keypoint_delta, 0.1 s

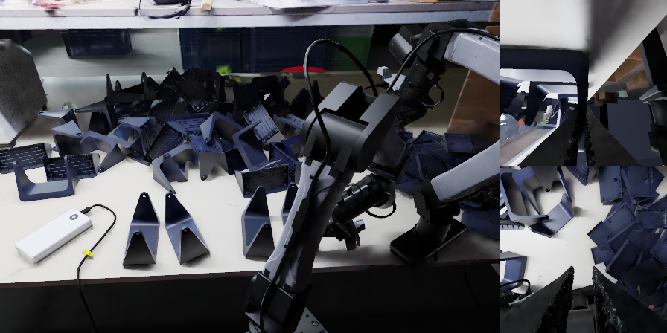R 353 405 766, -6 94 33, 95 -5 30, 29. L 115 555 548, -74 67 -1, 5 4 -100, 8. Camera 616, 0 57 82, 100 0 0

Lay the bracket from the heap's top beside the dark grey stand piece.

R500500500504499501496500499 L499500498498497503498499487
